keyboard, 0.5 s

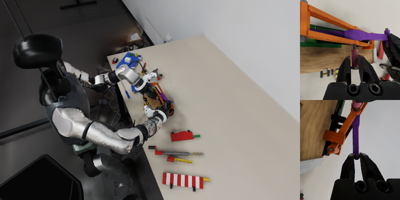R 98 685 548, 49 15 86, -13 -96 24, 10. L 24 700 599, 62 77 -13, 42 -47 -78, 11. Camera 792, 0 77 64, 100 0 0

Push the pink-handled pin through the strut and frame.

R> x10 L> d7 w5 x11
